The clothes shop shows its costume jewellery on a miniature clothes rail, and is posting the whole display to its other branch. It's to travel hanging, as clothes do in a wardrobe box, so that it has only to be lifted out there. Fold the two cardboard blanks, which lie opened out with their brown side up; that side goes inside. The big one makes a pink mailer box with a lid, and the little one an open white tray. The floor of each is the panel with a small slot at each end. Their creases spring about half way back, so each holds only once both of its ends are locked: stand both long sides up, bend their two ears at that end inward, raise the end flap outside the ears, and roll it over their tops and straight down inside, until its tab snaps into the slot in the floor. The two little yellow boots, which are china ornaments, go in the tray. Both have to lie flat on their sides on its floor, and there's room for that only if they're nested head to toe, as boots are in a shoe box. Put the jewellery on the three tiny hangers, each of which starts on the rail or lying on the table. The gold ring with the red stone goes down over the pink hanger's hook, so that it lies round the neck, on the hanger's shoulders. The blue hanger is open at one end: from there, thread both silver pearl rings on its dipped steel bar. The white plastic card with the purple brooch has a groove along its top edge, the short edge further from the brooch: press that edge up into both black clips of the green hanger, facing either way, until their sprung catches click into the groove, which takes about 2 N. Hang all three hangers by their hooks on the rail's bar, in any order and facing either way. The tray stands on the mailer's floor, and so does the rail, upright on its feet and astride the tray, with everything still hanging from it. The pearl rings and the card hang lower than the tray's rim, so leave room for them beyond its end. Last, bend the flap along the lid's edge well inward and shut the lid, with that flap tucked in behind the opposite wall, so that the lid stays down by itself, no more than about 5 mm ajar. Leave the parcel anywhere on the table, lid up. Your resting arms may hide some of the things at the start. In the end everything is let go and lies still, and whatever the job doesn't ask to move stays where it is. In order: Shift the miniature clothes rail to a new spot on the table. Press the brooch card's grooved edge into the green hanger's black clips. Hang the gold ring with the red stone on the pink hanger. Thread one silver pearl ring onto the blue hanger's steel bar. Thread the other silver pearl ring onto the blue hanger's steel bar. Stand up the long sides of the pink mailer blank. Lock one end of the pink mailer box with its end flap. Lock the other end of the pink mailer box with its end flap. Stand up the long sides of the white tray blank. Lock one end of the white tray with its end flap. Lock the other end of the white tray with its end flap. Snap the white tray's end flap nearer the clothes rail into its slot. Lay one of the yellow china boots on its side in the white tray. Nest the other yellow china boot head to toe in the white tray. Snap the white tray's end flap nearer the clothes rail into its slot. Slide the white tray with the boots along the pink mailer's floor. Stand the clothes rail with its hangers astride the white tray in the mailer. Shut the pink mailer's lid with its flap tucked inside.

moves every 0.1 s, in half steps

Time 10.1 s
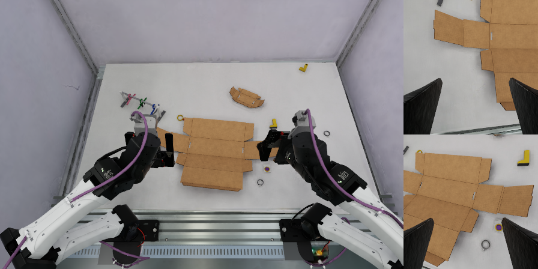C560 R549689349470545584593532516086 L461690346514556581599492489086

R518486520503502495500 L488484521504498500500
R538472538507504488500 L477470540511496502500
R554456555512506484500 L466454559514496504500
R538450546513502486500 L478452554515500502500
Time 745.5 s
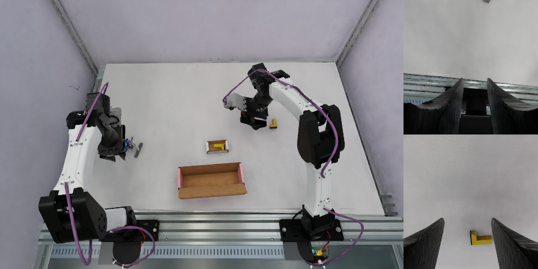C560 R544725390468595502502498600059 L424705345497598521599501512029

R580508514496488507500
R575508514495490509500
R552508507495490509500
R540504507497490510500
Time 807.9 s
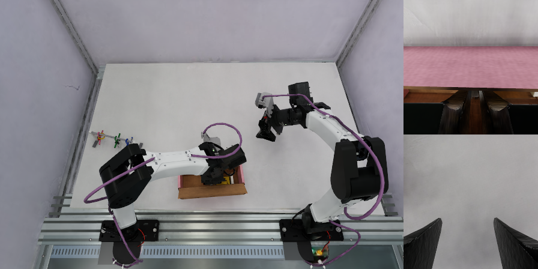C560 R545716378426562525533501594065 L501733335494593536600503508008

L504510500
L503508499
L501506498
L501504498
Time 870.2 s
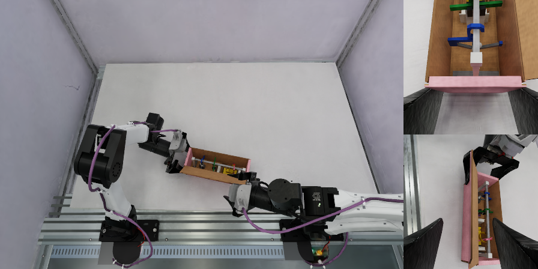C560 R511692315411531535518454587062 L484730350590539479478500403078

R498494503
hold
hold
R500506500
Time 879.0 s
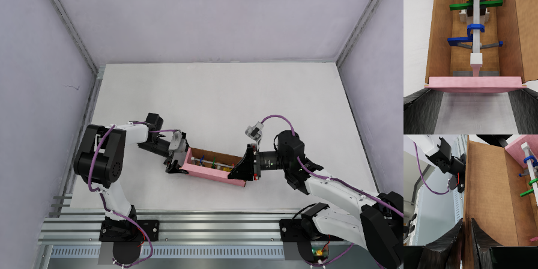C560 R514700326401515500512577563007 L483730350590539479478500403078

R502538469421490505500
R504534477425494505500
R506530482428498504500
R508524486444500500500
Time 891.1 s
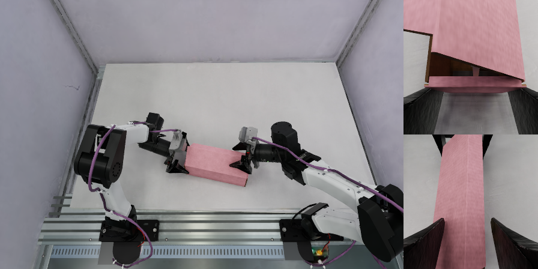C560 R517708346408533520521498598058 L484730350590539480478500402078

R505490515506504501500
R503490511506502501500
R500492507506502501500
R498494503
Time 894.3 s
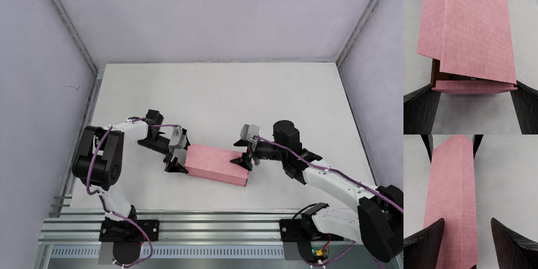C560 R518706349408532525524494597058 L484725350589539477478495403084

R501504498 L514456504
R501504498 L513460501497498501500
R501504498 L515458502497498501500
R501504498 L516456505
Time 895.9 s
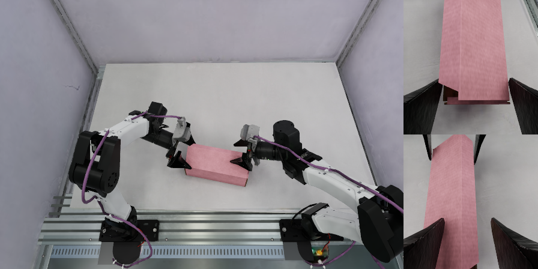C560 R518706349408532524523494597058 L487717350589539477478491403084

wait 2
R501502503 L501502503
R499502506 L502502504
R499504509 L502502504
R498502511 L504502505
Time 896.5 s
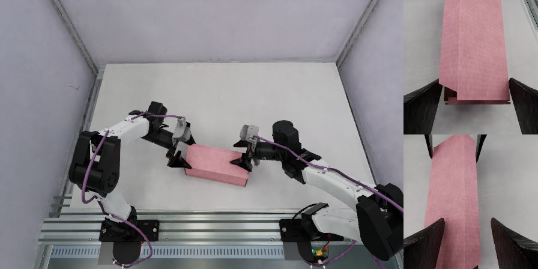C560 R518708348408532523523495597058 L487717350589539477478492403084

R499500513 L502504504
R500500516 L502504504
R502502517 L502504504
R502502520 L502504504
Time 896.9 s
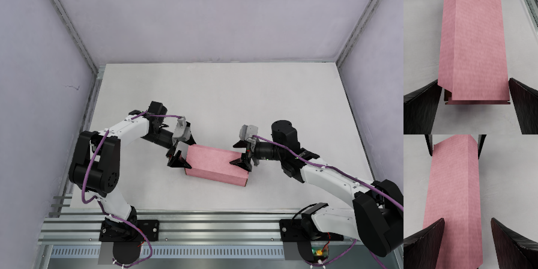C560 R518709349408533522522497598058 L487717350589539477478492403084

R502504520 L502504504
R504504521506502501500 L503506502
R504502521507502500500 L502506501
R505500519507504500500 L502506501
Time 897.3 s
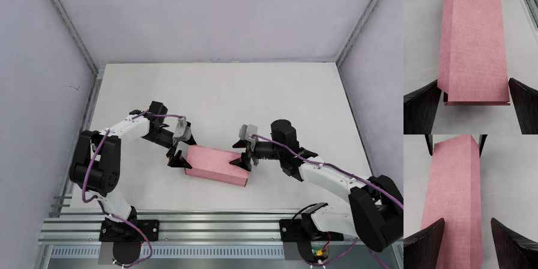C560 R518710349408532520520498598058 L488717350589539476478491403084

R506498517508504498500
R506496517507506500500
R506496517507506500500
R506496517507506500500
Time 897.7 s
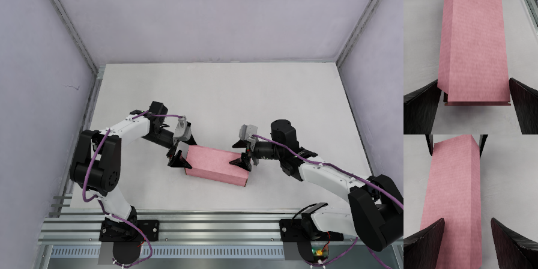C560 R518710349408532520520497598058 L488717350589539476478491403084

R504496516507506500500
R505496515507506500500
R503496511505504499500
R502498508
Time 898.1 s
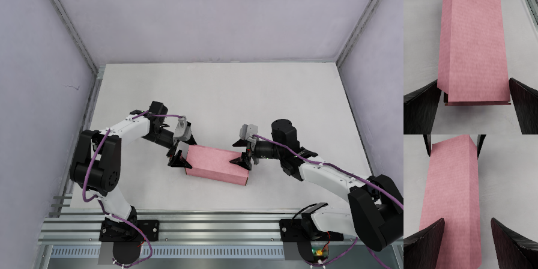C560 R518710350408532521521496598058 L488717350589539477478491403084

R502498508
R502500508
R501500505
R500498504
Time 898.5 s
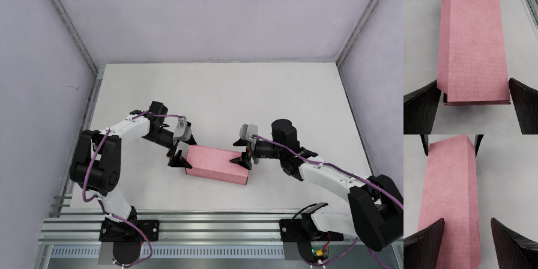C560 R518710351408532522522494597058 L488717350589539477478491403084

hold
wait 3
R500500500 L500500500500498500500
R500502500 L501500503
R500504500 L501500503500496500500
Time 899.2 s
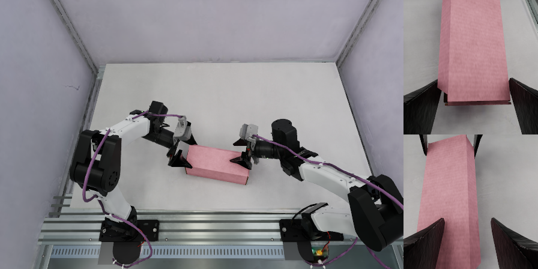C560 R518710351408532523522494597058 L488717351589539477479491403084

R498506499 L502500504
R498506499
R499504497
R499502495
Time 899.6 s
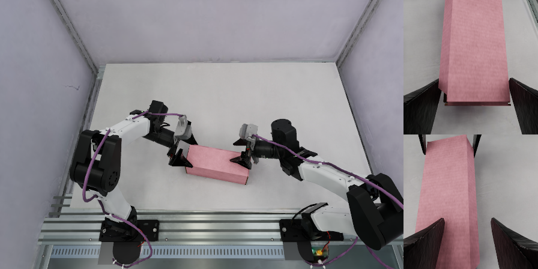C560 R518711352409533524523494597058 L488717351589539478480490403084

R499500495
R499502495
R499502495
R499502495
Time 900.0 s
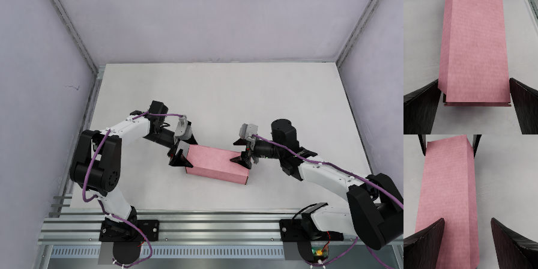C560 R518711352409533524523494597058 L488718351590539478480490402084

R499502495 L499498497
R499502495 L499496497
R499502495 L499496497
R500502496 L499498497
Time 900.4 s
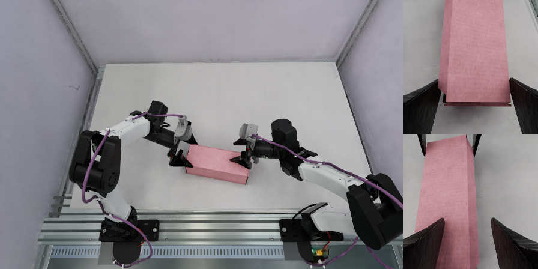C560 R518711352408532524523493597058 L488717351590539479480492402084

R500502496
R500502496
R500502496
R500502496 L499496497503498499500
R500502496 L498494499511498497500
R499500497 L500492500515500497500
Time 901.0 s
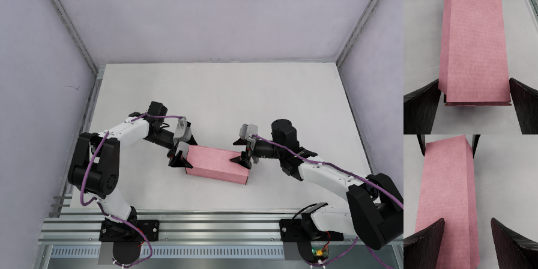C560 R518710352408532523522493597058 L488717351590539480480494402085

L502492501516500496500
L504492505519500495500
R502500501 L504492505520500493500
L503490506522502494500
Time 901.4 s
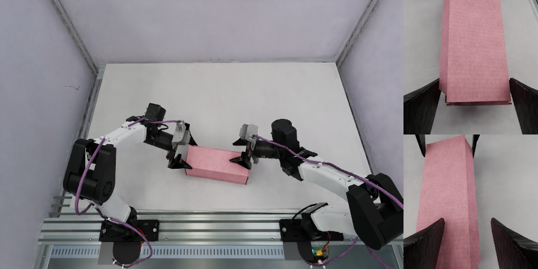C560 R518710351408531522521493597058 L488716350590540483481501402085

L505488507522502494500
L506488510523502493500
L506486510526502492500
R502502504 L506488510520502493500
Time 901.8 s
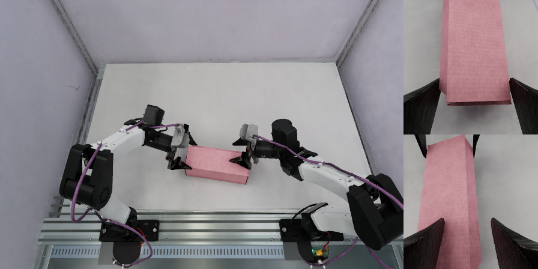C560 R518710351407531522521494598058 L487716350591540485481508402086

R502504504 L507490511517502494500
R502506504 L507490511513502494500
R502504504 L507492511512502495500
R502504504 L507492511510502494500
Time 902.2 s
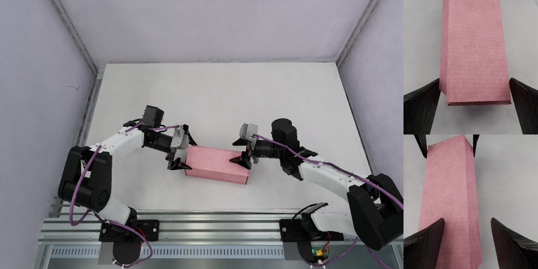C560 R518710351407531521521494598058 L487716349591540486481510402086

R502504504 L507492511510502494500
R502506504 L507492511510502494500
R502504504 L507492511509502496500
R502504504 L507492511509502496500
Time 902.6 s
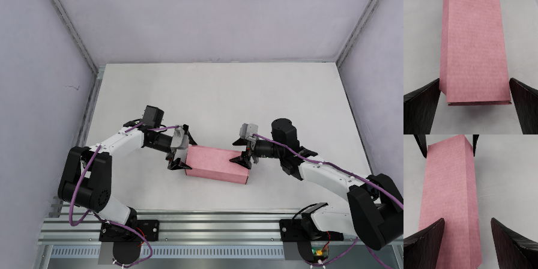C560 R518710351408531522521495598058 L487715350591540487481511402086

R502504504 L506492510507502495500
R502504501 L504492509507502495500
R502504501 L505494507506502497500
R502504501 L505494507506502497500
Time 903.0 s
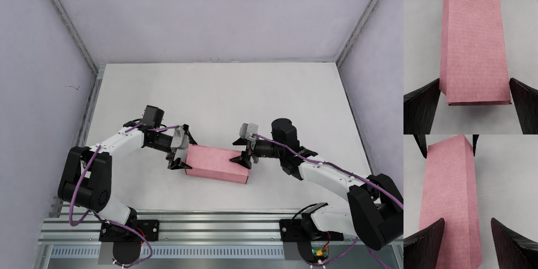C560 R518710351408531522521494598058 L488715350591540487481512403086

R502504501 L505494507505502496500
R502506501 L503494506505502496500
R500506500 L504494505
R501506498 L502496504
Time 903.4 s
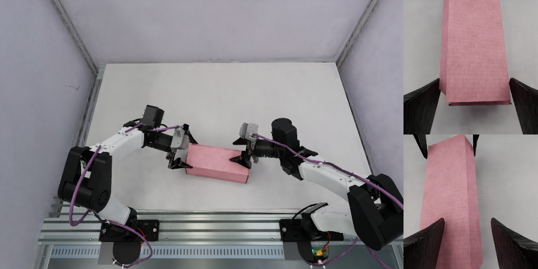C560 R518709352408531523522494597058 L488715351591539487480514403086

R501506498 L502496501
R501506498 L502496501
R501506498 L502496501
R501506498 L502496501
R501506498 L502496501
R501506498
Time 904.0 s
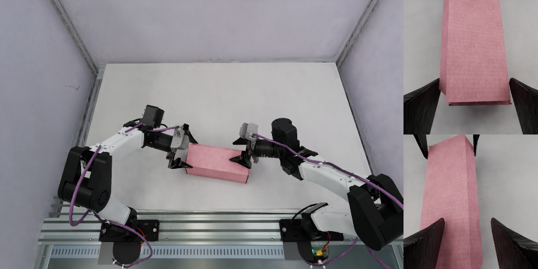C560 R518709352408531523522494597058 L488715351591539487480515403086

R501506498
R501506498
R501506498
R501506498 L501498498
R501506498 L500498496
R501508498 L500498493500500500492
R501506498 L499498490501500498492
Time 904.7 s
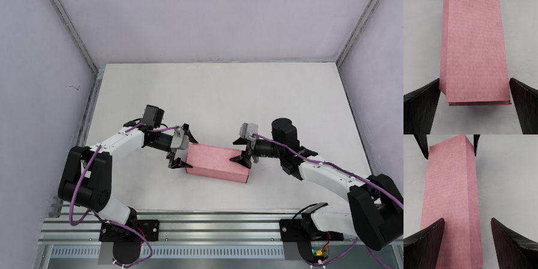C560 R518709352408531523522494597058 L488715351591539487480516403085

R501506498 L497498489503500499489
R502508497 L496498486503500499491
R500510496 L497500482500498500489
R501510494 L494500478500498500492
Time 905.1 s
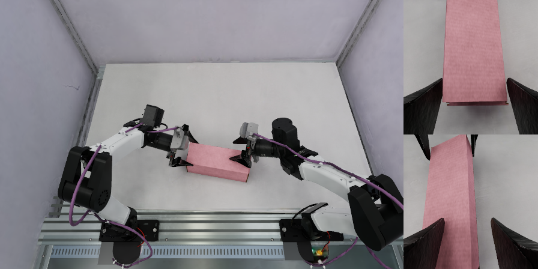C560 R518709352408531524523493597058 L488715351592538488479519404078

R501510494 L494502478497498501485
R501512494 L493502480497498501487
R501512494 L495502481496498502490
R500512493 L495502481495498501492
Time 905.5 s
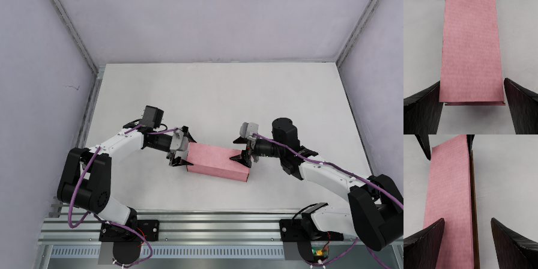C560 R518709352408531524523492597058 L488715351592538488479520404072

R500512493 L495502481495498501492
R500512493 L493502480495498501492
R500512493 L495502481494498503490
R501512494 L496502484494498503490
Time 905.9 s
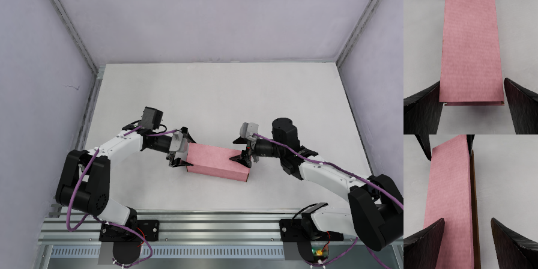C560 R518709352408531523522492597058 L488714351592537489480522405072

R500512496 L495504485491498504490
R502512497 L496504486491500504490
R502512497 L497506489493500505490
R502514497 L497506489494500503490
R502514497 L497506489494500503490
R502514497 L496506491494500503490
R502514497 L498506492494500503490
R502514497 L499506495
R502514497 L499504495
